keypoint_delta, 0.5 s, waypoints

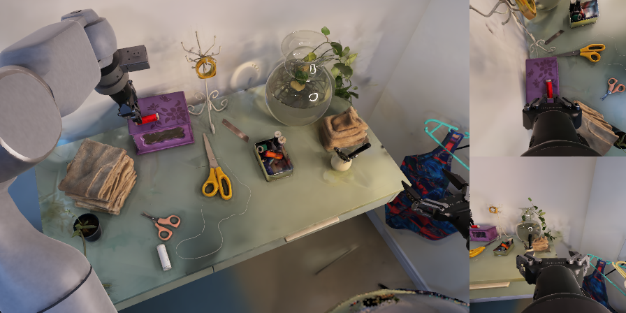R 425 717 395, -29 26 92, 95 0 30, 102. L -236 723 558, 8 98 19, 22 17 -96, 17. Camera 846, 0 85 53, 100 0 0

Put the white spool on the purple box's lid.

L500501500503501488497497513
